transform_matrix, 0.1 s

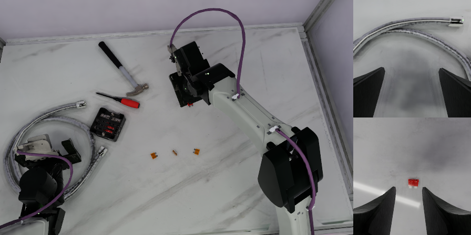R 472 -84 47, 43 17 -89, 34 -94 -1, 42. L 346 329 46, 94 23 -26, 22 -97 -8, 84. Camera 142 -10 763, 34 -4 -94, -8 -100 1
right matrix: 0.838 0.342 0.425 0.472 0.299 -0.940 0.167 -0.084 0.456 -0.012 -0.890 0.047; gripper: 0.042
left matrix: 0.270 0.222 0.937 0.346 -0.013 -0.972 0.234 0.329 0.963 -0.075 -0.260 0.046; gripper: 0.084

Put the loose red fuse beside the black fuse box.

right matrix: 0.840 0.326 0.434 0.478 0.288 -0.945 0.154 -0.089 0.460 -0.005 -0.888 0.050
left matrix: 0.269 0.222 0.937 0.347 -0.013 -0.972 0.234 0.329 0.963 -0.075 -0.259 0.046
